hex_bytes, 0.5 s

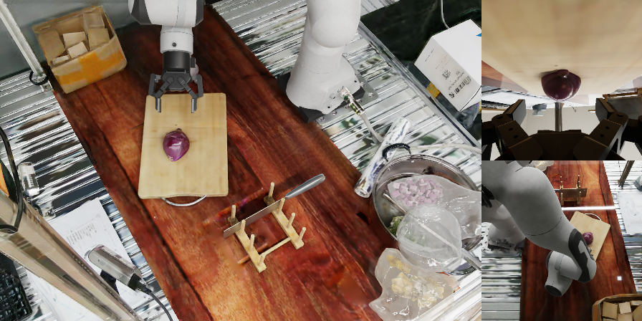R -156 924 663, 0 52 -85, 100 0 0, 85. Camera 1000, 2 88 48, 100 -2 0

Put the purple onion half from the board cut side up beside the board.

7F180189E7FF7C7800002
